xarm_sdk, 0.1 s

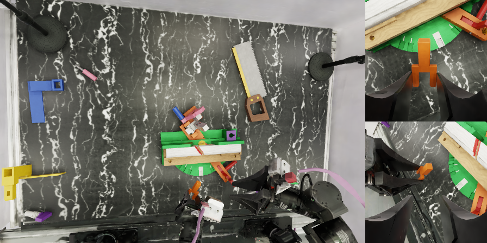R 238 -70 197, 19 88 -43, 63 -45 -64, 37. L 192 34 116, 64 -31 -70, -39 -92 4, 31. Camera 458 179 723, -6 -18 -98, 2 -98 18
right.set_servo_cartesian([237.9, -69.9, 196.8, -124.1, -39.8, 11.2])
right.set_gripper_position(348)
left.set_servo_cartesian([191.6, 33.9, 116.2, 176.6, -45.4, -20.6])
left.set_gripper_position(289)

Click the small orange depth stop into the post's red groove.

right.set_servo_cartesian([229.7, -52.8, 208.5, -118.6, -39.5, 11.3])
right.set_gripper_position(340)
left.set_servo_cartesian([200.7, 19.5, 147.5, 180.9, -56.2, -29.8])
left.set_gripper_position(0)
